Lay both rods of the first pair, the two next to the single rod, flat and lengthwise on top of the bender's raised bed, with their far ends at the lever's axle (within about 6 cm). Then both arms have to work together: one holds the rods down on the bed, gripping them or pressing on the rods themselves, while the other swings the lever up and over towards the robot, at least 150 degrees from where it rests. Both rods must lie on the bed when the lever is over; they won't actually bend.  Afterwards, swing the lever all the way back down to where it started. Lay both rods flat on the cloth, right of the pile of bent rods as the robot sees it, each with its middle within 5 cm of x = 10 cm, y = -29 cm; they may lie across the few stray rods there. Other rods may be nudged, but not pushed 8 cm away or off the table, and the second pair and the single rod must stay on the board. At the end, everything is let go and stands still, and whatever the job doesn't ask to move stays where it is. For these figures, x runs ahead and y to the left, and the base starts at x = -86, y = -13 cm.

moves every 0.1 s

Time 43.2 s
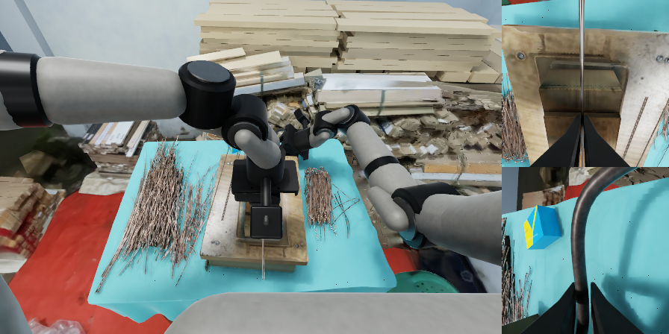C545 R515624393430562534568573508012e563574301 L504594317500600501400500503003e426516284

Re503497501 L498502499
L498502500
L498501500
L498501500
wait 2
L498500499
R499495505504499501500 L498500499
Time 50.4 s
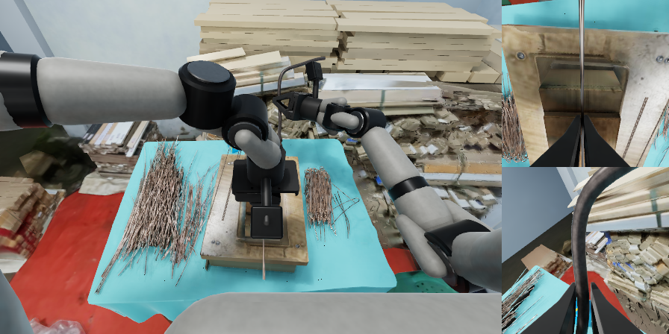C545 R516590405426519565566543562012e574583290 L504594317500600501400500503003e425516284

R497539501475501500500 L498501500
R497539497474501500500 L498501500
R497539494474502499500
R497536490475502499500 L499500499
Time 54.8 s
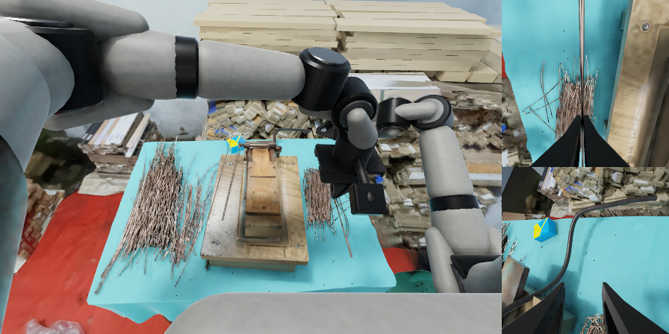C545 R547598381444559559582551527031e582590279 L540593324497600499400497502003e455521304

R527490491510500494500 L533513510
R529490491509500494500 L532518511
R531491491508501494500 L530518510
R529491490507500496500 L527521507e529511506
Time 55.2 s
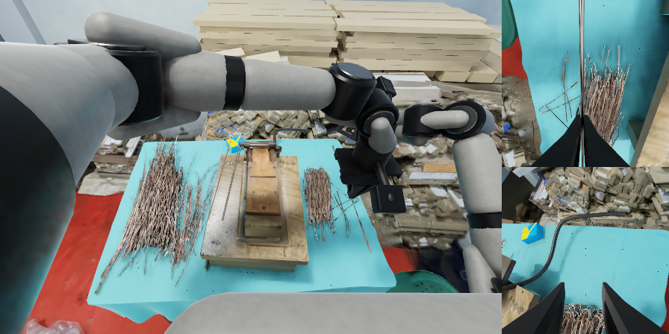C545 R559593378449554567586541531031e591589271 L551600329498600500400498501003e467527308

R531492490505500496500 L524525506e527512504
R532492491504500496500 L521527506
R531491491505499497500 L519529504
R532492491505499497500 L515533502
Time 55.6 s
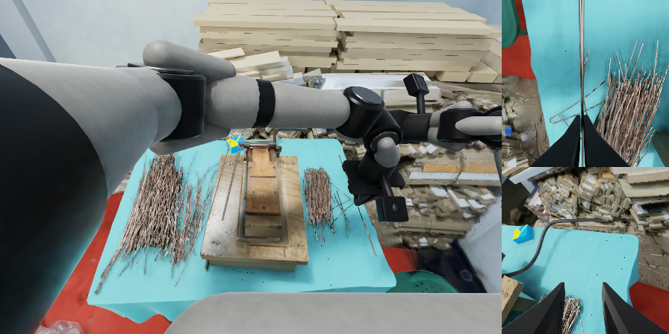C545 R573589374452551572587535533031e599586263 L558612333498600500400498501003e476533309

R531495490504500496500 L512533501
R530495490504499497500 L509527500
R531494490504499497500 L507521499
R531496491503500497500 L506518499
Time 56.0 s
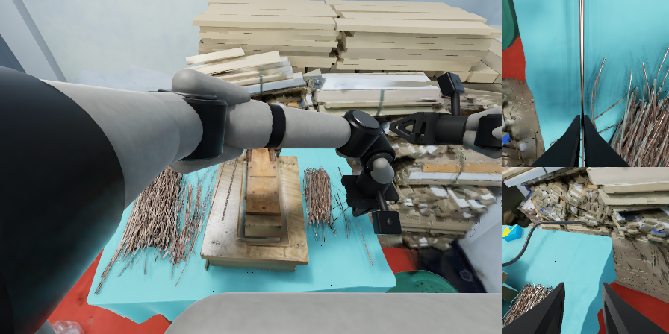C545 R587586370454548575589529535031e605583256 L561623333498600500400498501003e481540309

R517499495 L504511499
R514501496501499498500 L503506498
R516497496 L503504500
R520497495502501498500 L502505500
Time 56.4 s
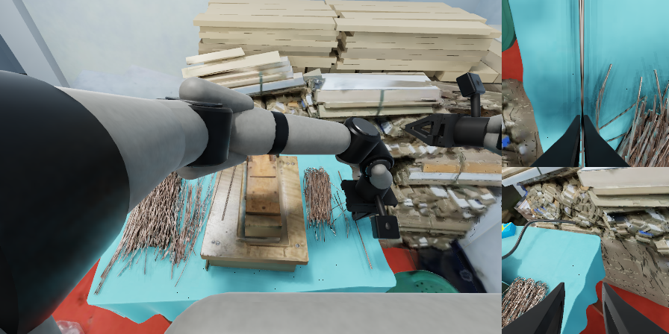C545 R594585368456547577590526536031e607581252 L561626333498600500400498501003e482542309

R514498496 L501505500
R509501496 L502503499
R508499498501499499500 L502503500
R508498499 L502502500
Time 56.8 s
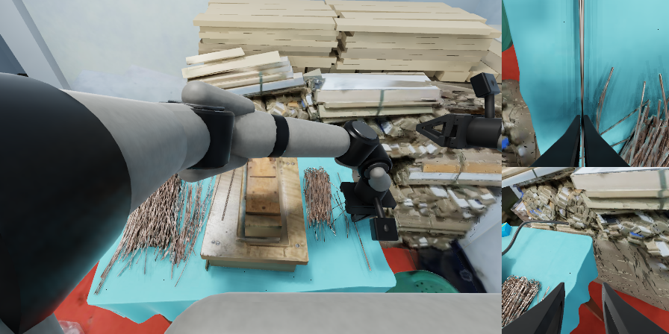C545 R599584367456546578590525536031e608581250 L561628333498600500400498501003e482543309

R506500498 L502502500
R503501499 L501503500
L501506500
L501505499
